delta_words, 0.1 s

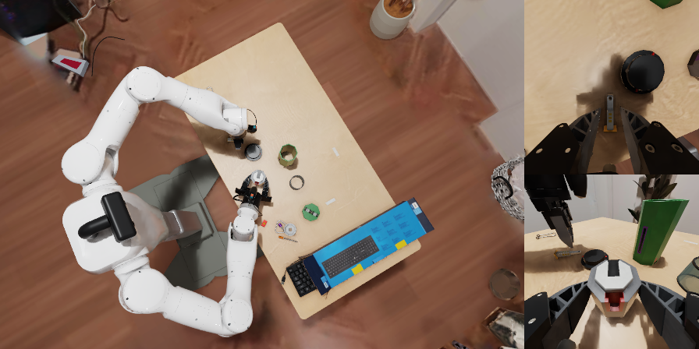R -15 1365 173, 22 49 84, 97 0 -26, 60. L -99 1362 350, 1 100 0, 4 0 -100, 29. Camera 1407, 0 99 14, 100 0 0

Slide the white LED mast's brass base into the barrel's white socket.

R right 0 close 14 L left 1 down 13 near 2 tipaway 0 close 1
